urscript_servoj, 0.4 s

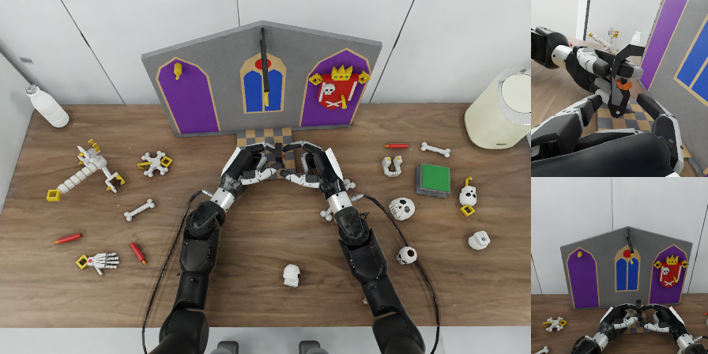R joints -21 -9 16 22 2 -2 2, 536 -48 77, 15 98 -13, 96 -11 26, 43, tips -10 122 180, -7 187 174, -12 129 110, -34 125 105, -51 127 109. L joints -25 -6 4 27 0 3 -26, 523 -35 105, -10 -92 38, 99 -4 15, 6, tips 49 144 167, 45 170 161, 41 131 105, 62 128 97, 78 128 96. Camera 149 0 849, 41 0 -91, -1 -100 0
servoj([-0.3749, -0.1612, 0.2850, 0.3843, 0.0427, -0.0343, 0.0432]) # right
rq_move(146) # right
set_thumb([-0.010, 0.122, 0.180]) # right
set_index([-0.007, 0.187, 0.174]) # right
set_middle([-0.012, 0.129, 0.110]) # right
set_ring([-0.034, 0.125, 0.105]) # right
set_little([-0.051, 0.127, 0.109]) # right
servoj([-0.4364, -0.1018, 0.0702, 0.4735, -0.0060, 0.0459, -0.4507]) # left
rq_move(240) # left
set_thumb([0.049, 0.144, 0.167]) # left
set_index([0.045, 0.170, 0.161]) # left
set_middle([0.041, 0.131, 0.105]) # left
set_ring([0.062, 0.128, 0.097]) # left
set_little([0.078, 0.128, 0.096]) # left

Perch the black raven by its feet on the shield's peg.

servoj([-0.3838, -0.1497, 0.2905, 0.3938, 0.0329, -0.0357, 0.0365]) # right
set_thumb([-0.010, 0.123, 0.180]) # right
set_index([-0.007, 0.186, 0.174]) # right
rq_move(255) # left
set_thumb([0.049, 0.143, 0.167]) # left
